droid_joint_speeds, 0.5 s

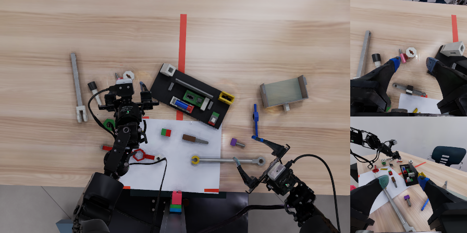R joints -3 50 -49 55 19 22 70, 220 -168 130, 63 77 -3, 77 -63 -1, 69. L joints -14 -14 28 64 -28 24 18, 388 158 55, 76 10 -64, 13 -99 -1, 61. Camera 222 20 1209, 7 0 -100, 4 -100 0

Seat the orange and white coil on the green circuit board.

[0.00, 0.00, 0.00, 0.00, 0.00, 0.00, 0.00, 0.25, -0.06, 0.02, -0.01, -0.14, -0.02, -0.08, -0.07, 0.55]
